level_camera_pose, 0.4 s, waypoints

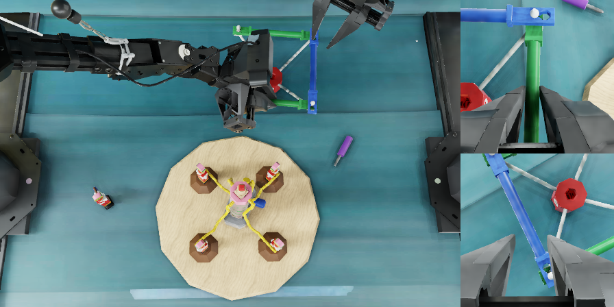R 171 638 403, -32 85 -43, -86 -7 50, 27. L 82 689 304, 76 64 -5, -6 -1 -100, 11. Camera 775, 1 96 28, 100 -1 0
R543659351468585457414493550027 L520672326576564495494499400011

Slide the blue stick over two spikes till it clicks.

R539658354448578466436491576028 L519672328576565496495499400000
